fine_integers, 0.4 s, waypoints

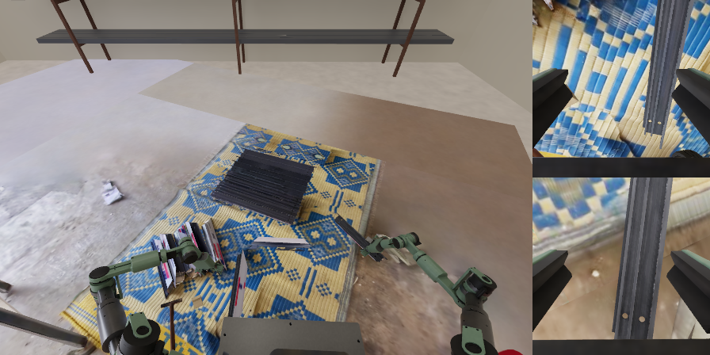R 670 -495 102, 42 8 -90, 66 -71 25, 73. L 439 390 182, 0 -19 -98, 0 -98 19, 74. Camera -43 76 1418, 70 3 -72, 4 -100 -1
66971,-49521,10189,27381,11592,6560,7343,43932,39040,18231,29507,61,25,7431

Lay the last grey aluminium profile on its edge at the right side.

64913,-55761,11309,28196,9660,6015,7492,44335,38954,18294,29398,-26,34,7518
